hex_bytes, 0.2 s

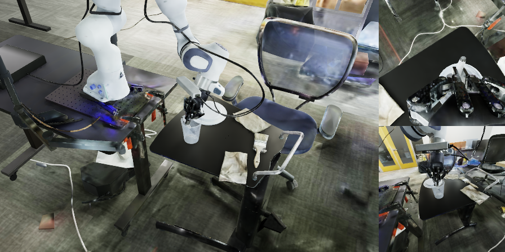R -11 889 1026, -40 88 -25, -51 1 86, 11. Camera 1014, 0 67 75, 100 0 0

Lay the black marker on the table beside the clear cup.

8F17F769181379B7DFFE9
